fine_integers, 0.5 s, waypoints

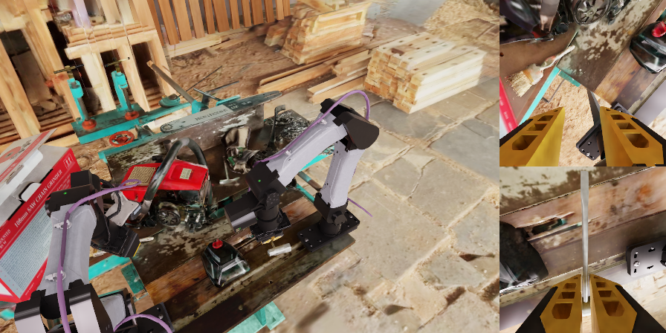R 34 -114 73, 9 -16 -98, -21 -97 14, 6. L 150 245 148, 20 -24 -95, -76 -65 0, 42. Camera -432 224 837, 65 -38 -66, -51 -86 0
3362,-11425,7306,29669,-3084,1652,578,15032,24479,14815,27012,-12451,4366,4174

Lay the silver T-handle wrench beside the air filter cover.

204,-10397,5185,29216,-4735,963,0,14522,28487,16233,27527,-11448,4718,4210
